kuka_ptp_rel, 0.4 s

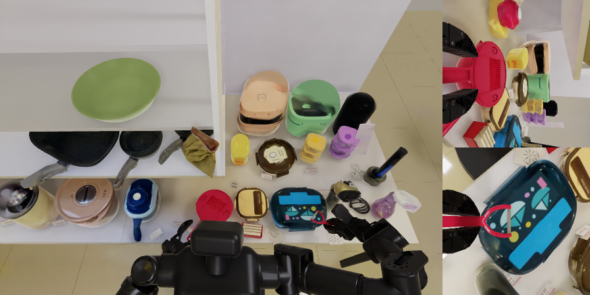R joints -30 -134 75 -122 -59 -8 30, 243 -499 111, 38 27 -89, 72 -68 10, 16. L joints 75 33 4 -149 8 -10 -6, 227 116 118, 80 -56 -21, -57 -82 0, 53. Camera -126 -30 1321, 55 2 -83, 2 -100 -2

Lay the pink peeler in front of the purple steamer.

R: PTP_REL {A1 -0.98, A2 -1.42, A3 3.71, A4 1.90, A5 -10.21, A6 4.32, A7 -3.75}
R: GRIP(0.0)
L: PTP_REL {A1 7.72, A2 -1.43, A3 8.54, A4 -0.26, A5 4.97, A6 -5.33, A7 -1.52}
L: GRIP(56.0)
